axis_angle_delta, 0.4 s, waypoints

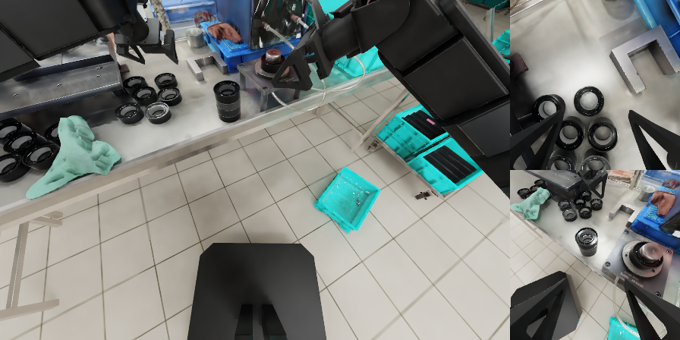R 567 -37 151, 32 67 -67, 91 -42 0, 85. L 731 307 86, 43 1 -90, 2 -100 0, 95. Base. Camera 219 27 343, 49 -1 -87, 1 -100 2

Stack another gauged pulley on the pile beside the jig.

right position: 0.0 -0.1 0.0; rotation: 0.97 0.03 0.25 0.2; gripper: 8.6
left position: 0.7 1.0 -2.0; rotation: 0.09 -0.09 0.99 2.0; gripper: 8.3
base: 0.0 0.0 0.0
